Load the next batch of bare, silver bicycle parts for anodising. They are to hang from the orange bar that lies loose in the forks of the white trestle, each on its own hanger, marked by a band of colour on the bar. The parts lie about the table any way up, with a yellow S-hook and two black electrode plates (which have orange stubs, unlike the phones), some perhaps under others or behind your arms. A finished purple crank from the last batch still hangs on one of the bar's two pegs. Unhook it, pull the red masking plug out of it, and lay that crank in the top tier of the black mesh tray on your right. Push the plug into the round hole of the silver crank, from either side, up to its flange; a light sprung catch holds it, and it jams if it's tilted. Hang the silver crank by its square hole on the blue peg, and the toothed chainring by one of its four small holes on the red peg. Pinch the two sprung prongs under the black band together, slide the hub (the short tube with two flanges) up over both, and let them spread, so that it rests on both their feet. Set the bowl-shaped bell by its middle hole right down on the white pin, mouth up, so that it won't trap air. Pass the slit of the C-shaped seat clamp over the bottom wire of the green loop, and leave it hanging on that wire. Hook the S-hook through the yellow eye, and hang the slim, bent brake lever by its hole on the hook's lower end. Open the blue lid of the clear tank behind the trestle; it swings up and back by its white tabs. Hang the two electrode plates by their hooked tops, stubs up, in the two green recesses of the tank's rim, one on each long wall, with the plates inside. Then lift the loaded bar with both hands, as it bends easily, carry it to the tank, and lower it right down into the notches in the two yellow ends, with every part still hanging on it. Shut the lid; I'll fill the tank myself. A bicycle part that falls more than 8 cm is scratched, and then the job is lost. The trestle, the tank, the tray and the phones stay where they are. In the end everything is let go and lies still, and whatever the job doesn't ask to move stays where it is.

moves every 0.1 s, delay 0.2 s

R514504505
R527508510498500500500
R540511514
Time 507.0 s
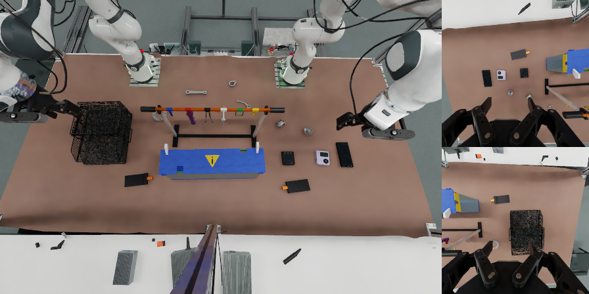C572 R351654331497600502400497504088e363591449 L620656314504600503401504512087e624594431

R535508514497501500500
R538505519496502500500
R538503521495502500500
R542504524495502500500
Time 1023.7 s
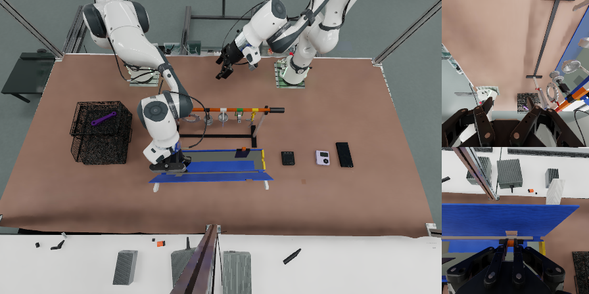C572 R448697286500595469400500501017e401620416 L493673400442581502497500400084e629588458

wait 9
R500503499
R500506499
R500506499
R500506500
R500506500
R500506500
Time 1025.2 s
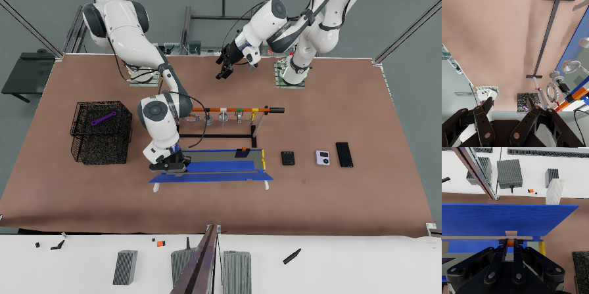C572 R448697286500595468400500501017e401620417 L493673400442581502497500400084e629588458

R500505501
R500504501
R501504501
R501503501
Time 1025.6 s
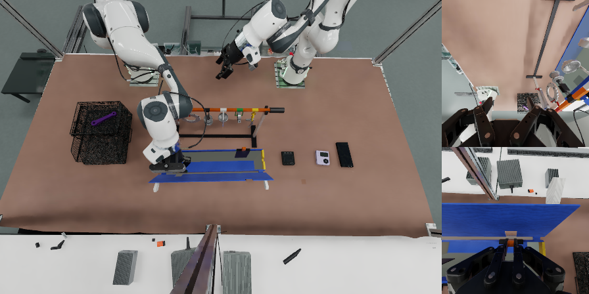C572 R448697286500595468400500501017e401620417 L493673400442581502497500400084e629588458

R501503501
R501503501
R501503501
R501503501
R501503501
R501503501
R501502501
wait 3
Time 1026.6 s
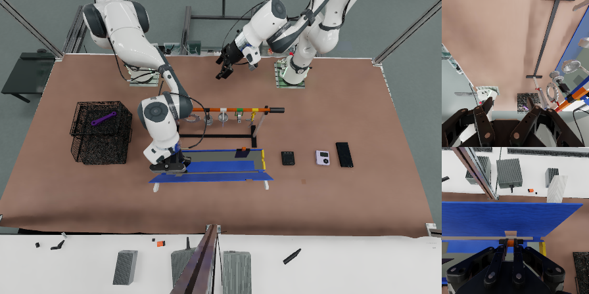C572 R448698286500595469400500501017e402620416 L493673400442581502497500400084e629588458

R501503500
R501506500
R501506500
R501505500
R500503500
R500503500
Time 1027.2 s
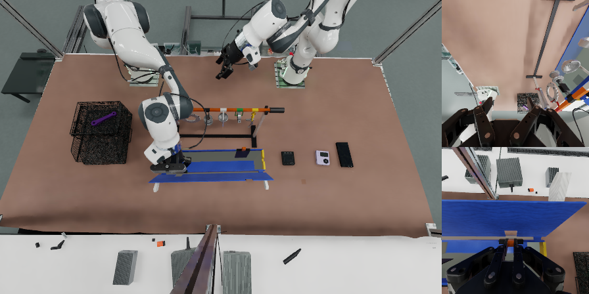C572 R448699286500595469400500501017e402621416 L493673400442581502497500400084e629588458

R500502500
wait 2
R500504500
R500507500
R500507500
R501505500
R501503500
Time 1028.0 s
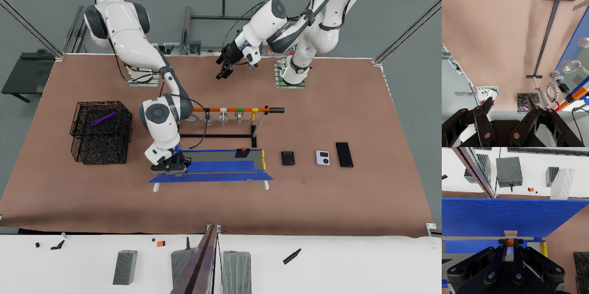C572 R448701286499595469400500501017e402621416 L493673400442581502497500400084e629588458

R501503500
R501503500
R501503500
R501503500
R501503500
R501503500
R501503500
R501503500
R501503500
R501503500
R501503500
R501503500500500499519
R501503500500500499519
R501503500500500499519
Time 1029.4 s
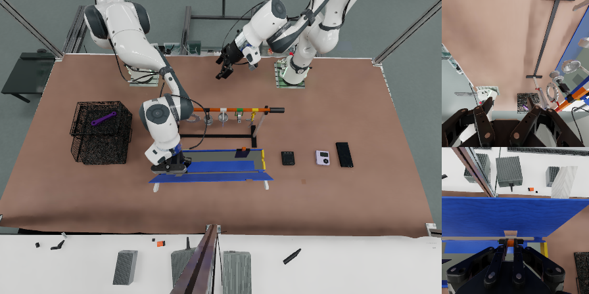C572 R448701286499595469400500501017e402621416 L493673400442581502497500400084e629588458

R500500498499500499511
R499495495
R499495495
R498495496
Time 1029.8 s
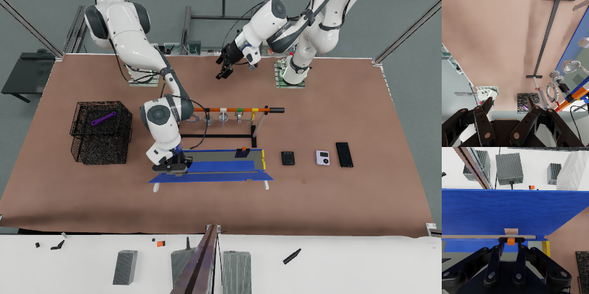C572 R448703287500595470400500501036e402621416 L493673400442581502497500400084e629588458

R498495497
R498496498
R497496498
R497497499
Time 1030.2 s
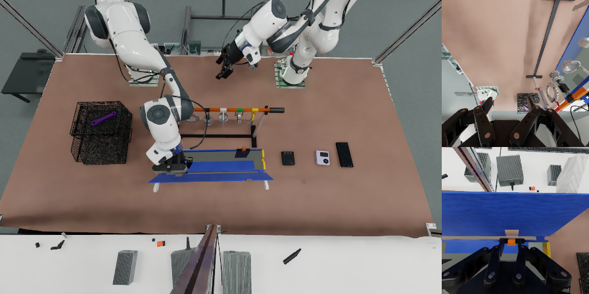C572 R449702286500595469400501501036e402621416 L493673400442581502497500400084e629588458

R498487503
R499477507
R500459513
R499446520
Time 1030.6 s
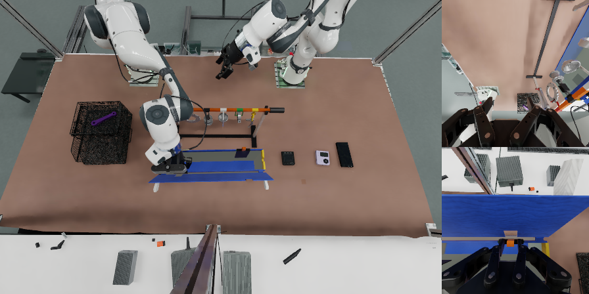C572 R448701285501595468400501501036e401620417 L493673400442581502497500400084e629588458

R498456520
R497471517502500503500
R495489512502500504500
R494501508501500505500
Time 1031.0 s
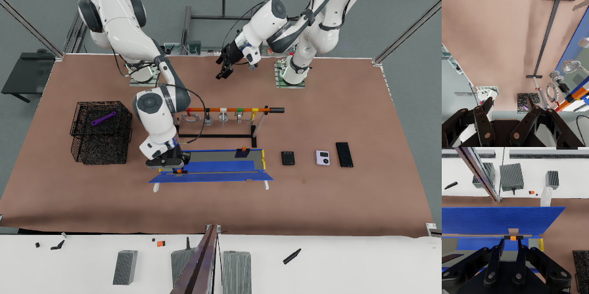C572 R449687288504595468400505501036e399616419 L493673400442581502497500400084e629588458

R495504505501500505500
R495503505500500505500
R497501504500500504500
R498500503
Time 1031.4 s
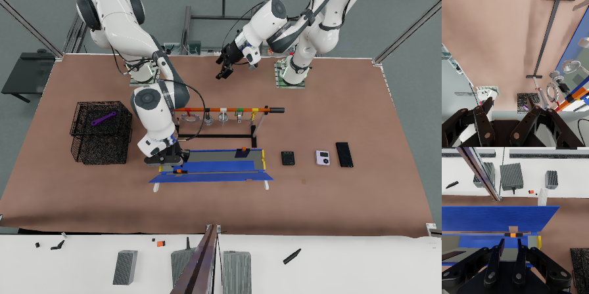C572 R449687290502595469400503500036e399615420 L493673400442581502497500400084e629588458

R499500502
hold
hold
hold
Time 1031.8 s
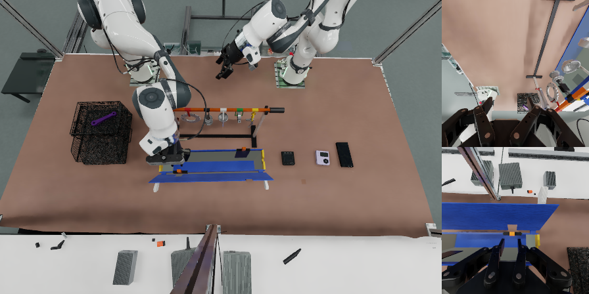C572 R448687290500595469400500501036e400615421 L493673400442581502497500400084e629588458

hold
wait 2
R494496510500492501500 L500500497495507499500
R487492520499484503500 L500500494490513498500
R483486530499477504500 L500500491485518497500
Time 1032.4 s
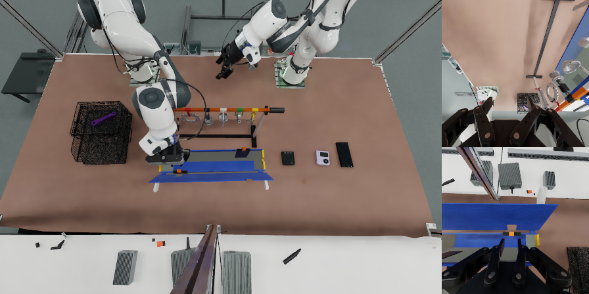C572 R448687290499595469400500500036e399613422 L493673400442581502495500400084e629588458

R481481538498473504500 L499500489483520496500
R482478544499471503500 L497499487482521496500
R483477547499470503500 L496498485482521495500
R484476548498470503500 L496499483482521495500
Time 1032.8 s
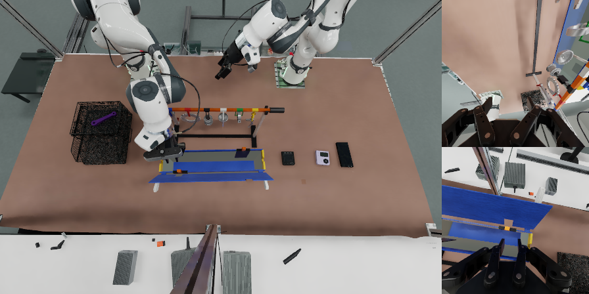C572 R442684297500595468402493479036e394607428 L494673399443582501477485404084e629588457

R485476547498470503500 L496500482482521494500
R485476547497470503500 L495501481482522494500
R486475547497470503500 L495501480482522493500
R485474546497470503516 L494501478482522493500
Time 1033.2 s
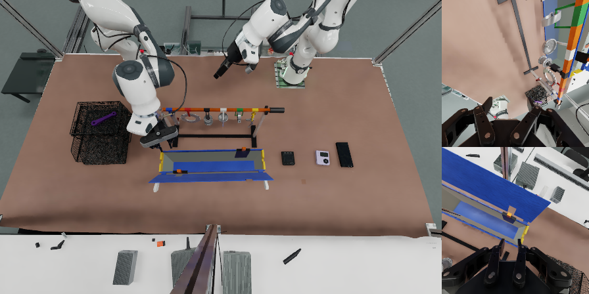C572 R436677309504595469412488453036e384598438 L495672397445584499456471415084e629588457

R486474546497470504516 L493502477482522492500
R491480534497478502515 L492504480486515494500
R490481535497479502500 L492504479487515494500
R489481536497477503500 L493504478486517493500
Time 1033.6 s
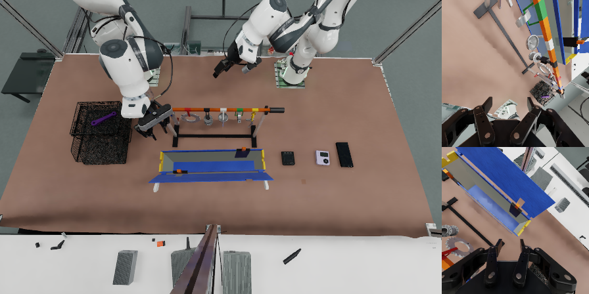C572 R431671321508595470428484432052e374592448 L496670393448586497438461432084e629588456

R492484528497481502500 L493504480489514494500
R489483533497479502500 L494503479488515493500
R487482537497477503500 L494503478486517493500
R490484530498481502500 L493504480488513494500
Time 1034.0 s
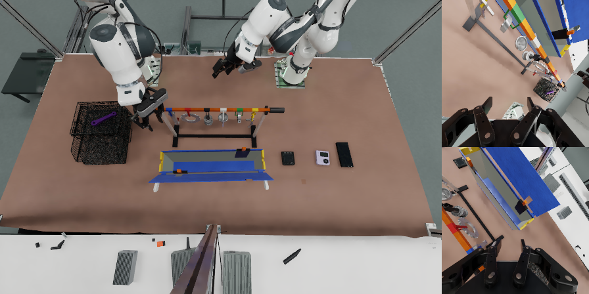C572 R428668329510595470442481421052e367590456 L497670390450587496428456446084e628588456

R487485535498480503500 L494503478488515493500
R483486539497477503500 L496503477487517492500
R487488531497481502500 L496503479489514493500
R484491535497480502500 L496502477488514493500
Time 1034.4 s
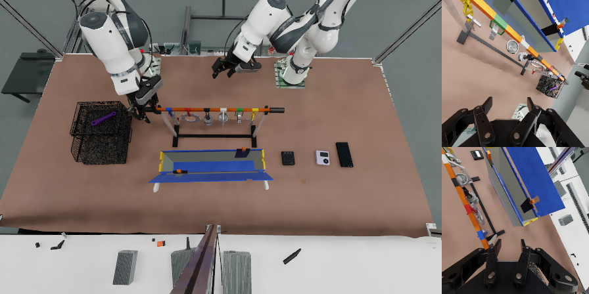C572 R424666338512595471458478412052e359589463 L498669387453588495419454464084e627588455

R480493538497478503500 L497502477487516493500
R483494532498481502500 L496502479489514493500
R480498534498480502500e469507532 L497502478489514493500
R478501535498479502500e467509533 L498501477488515493500
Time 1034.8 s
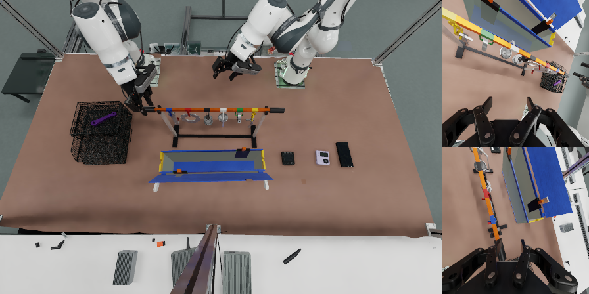C572 R418666348513595473476476406052e351589470 L499668384455589493413454481084e627589454

R478502532497481502500 L498502477489514493500
R483499522497487501500 L500501476488517492491
R489494512497492500500 L502501474486519491491
R494491504497495499500 L504500472485521490471
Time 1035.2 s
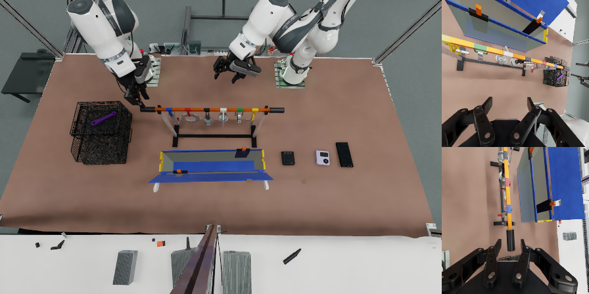C572 R414669357515596475492476403052e345591476 L501667381457590492410456498084e627589454

R496490499497497499500 L505499471485522490480
R496490497497497500500 L507499471485523490477
R497490496497498500500 L509499470485523490493
R497490496497498499500 L511499470485523489500
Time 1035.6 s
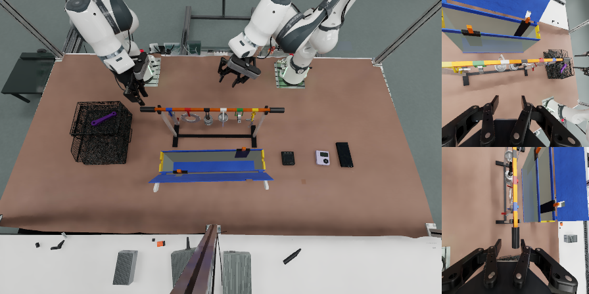C572 R413669359516596475495476403052e342592479 L505666376460591489410463524055e627589453

R498491497 L513499471485523489500
R500494498 L515498472486524489500
R502497499 L518497473486524489500
R503500499 L522497473486524489500
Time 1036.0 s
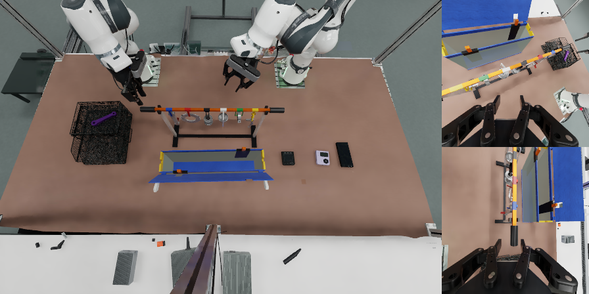C572 R411667358517595474496474404052e341592480 L510665370464592487417475550052e628589453

R502502499 L524496475486524489500
R501503499 L528495477487524489500e503500504
R501503499 L531494479487524490500e506500506
R501503499 L536493479487524489500
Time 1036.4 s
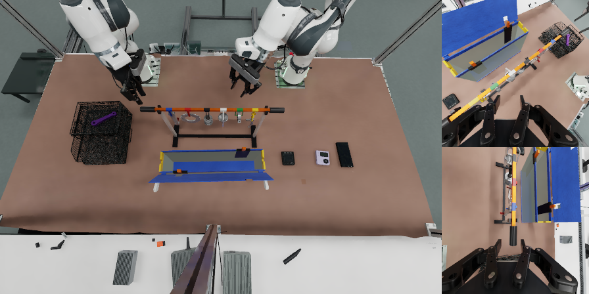C572 R412666358517595473497473404052e341592480 L517665364468594485431488571052e629589452

R501503499 L540494480487523489500
R501502499 L544497484488524489500
R501502499 L548499486488524489500
L551502488489523489500
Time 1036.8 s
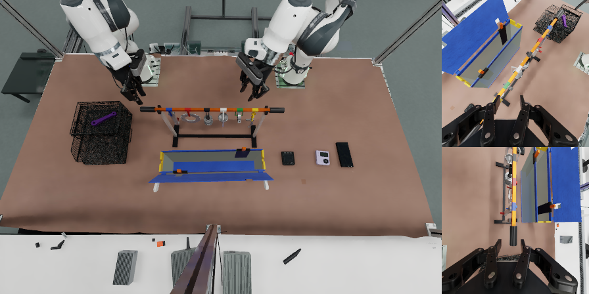C572 R412666358517595473497473404052e341592480 L527663358473594482450502587052e632589454

L553502489490522490500
L542502493492517492500
L542502494492516492500
L542502494492516492500
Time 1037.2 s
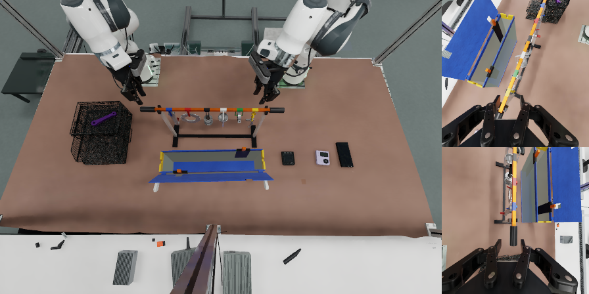C572 R412666358517595473497473404052e341592480 L541664354476595480472513595052e639589456

L542502494492516492500
L540502495493514493500
L535501496493511494500
L530500497494509495500
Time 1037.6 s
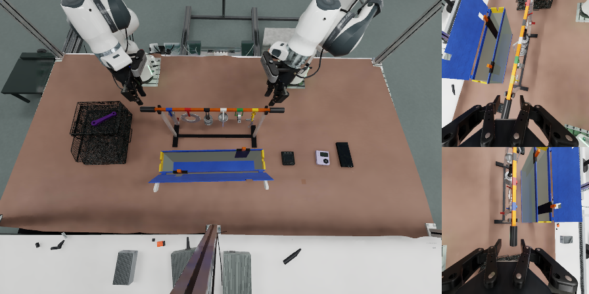C572 R412667358517595473497473404052e341592480 L552666353479595479488519598052e645591458

L525499497495507496500
L521499497495506496500
L518499496495504496500
L517498495495504496500
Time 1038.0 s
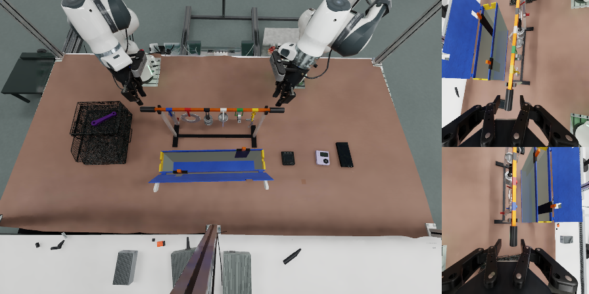C572 R412667358517595473497473404052e341592480 L559667353479595479497521598052e650592460

L516498495495503496500
L516497495495503497500
L516497495496503497500
L513497495496502497500
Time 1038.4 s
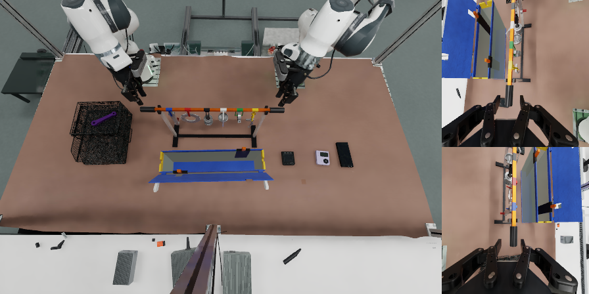C572 R412667358517595473496473404052e341592480 L562667353480596478501523597052e652592460

L511496495496501498500
L508496494496501498500
L507496494496500498500
L507496494496500498500
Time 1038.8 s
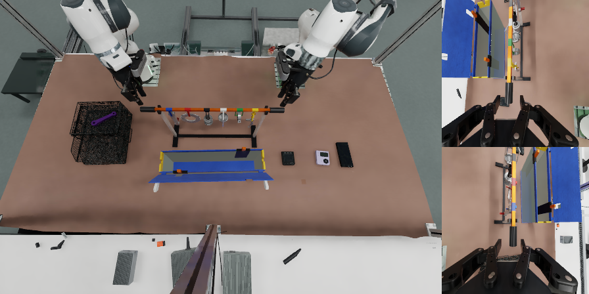C572 R412667358517595473496473404052e341592480 L563668353480596478503523597052e653593461

L507496494496500498500
L505496495497500498500
L503496497
L501497499
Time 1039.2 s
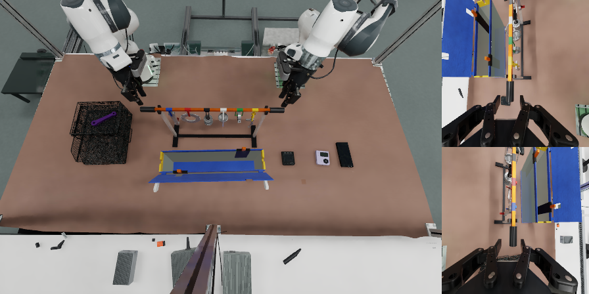C572 R412667358517595473496473404052e341592480 L565667352481595476504525597052e653593461

L499498500
hold
hold
hold
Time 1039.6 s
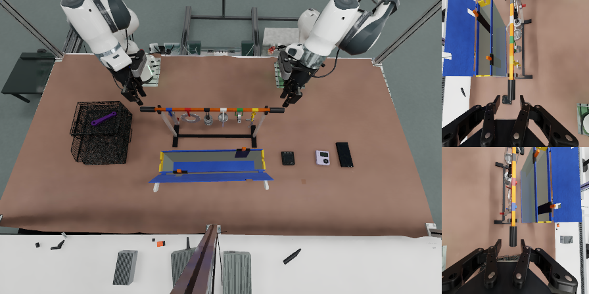C572 R412667358517595473496473404052e341592480 L565666352482595475504526596052e654593462

hold
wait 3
R499511496 L497512496
R499520493 L496521494
R499525491 L494526492499499500500
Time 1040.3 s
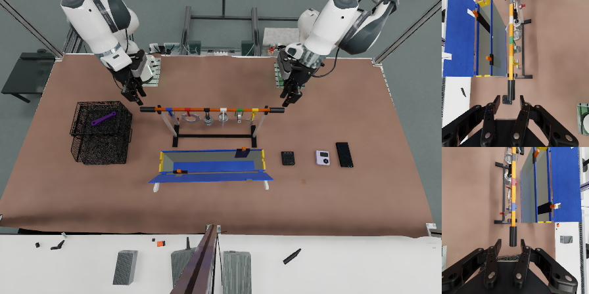C572 R412667358517595473496473404052e342592479 L565667352482595475504526596052e653593462

R501527490500499500495 L494528489499498500495
R503525492499498500495 L495526487500498500495
R504521494499498500495 L495523486500498500495
R504517496499497499500 L496519486
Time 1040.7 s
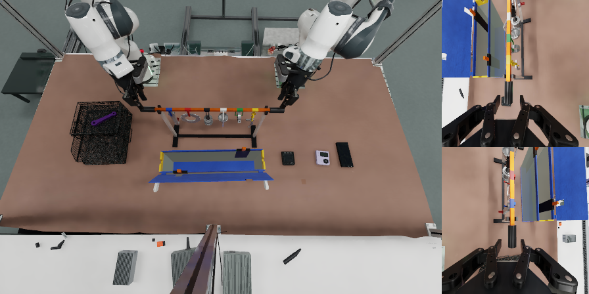C572 R411673355515596475495475403047e344591477 L564673353481595475504526596047e653593461

R504514497499497499491 L495516486500499499491
R503513498498497498491 L495515488500499499491
R504512499498497498491 L494514488500499500492
R504513500498496498500 L494515488
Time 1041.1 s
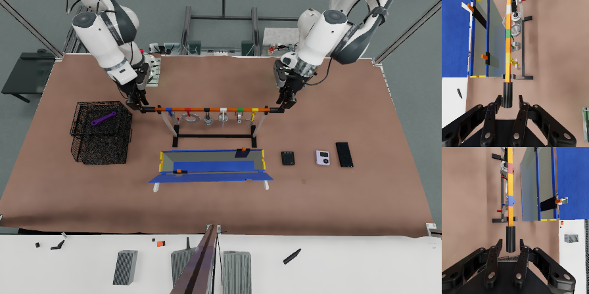C572 R411677353514596475495475403038e347590474 L564677351481595475504526596038e651592460

R504511501499496499500 L495513489
R504508501499496499500 L495511490
R504505501499497498500 L495508491
R505503501498497498500 L495505492
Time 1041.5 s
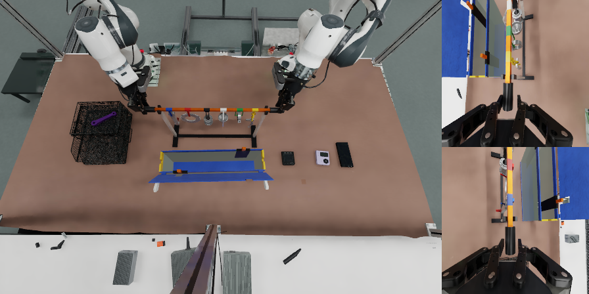C572 R411680353514596475495475403037e347590473 L564679350482595474503527596038e649592459

R504503501498497498500 L495505492
R503503502499497499500 L495505492
R502502503 L495504493
R502501503 L495503495
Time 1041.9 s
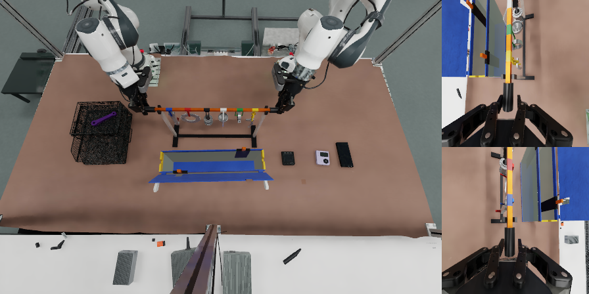C572 R412681352515595474496474403037e347590473 L564680350481595474503527596038e649591459

R501499502 L495500496
R501499502 L496498497
R500498502 L498497498
R500498502 L500498500
